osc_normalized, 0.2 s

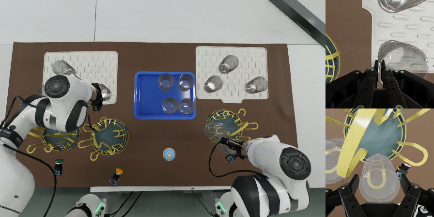R 362 -323 148, 2 -3 -100, -42 -91 2, 80. L 590 290 81, 7 1 -100, 99 7 7, 7. Camera 449 -1 856, 12 -2 -99, -1 -100 2

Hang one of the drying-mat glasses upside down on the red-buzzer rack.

[0.000, 0.000, 0.000, 0.000, 0.000, 0.000, -0.83, 0.000, 0.000, 0.000, 0.000, 0.000, 0.000, 1.00]
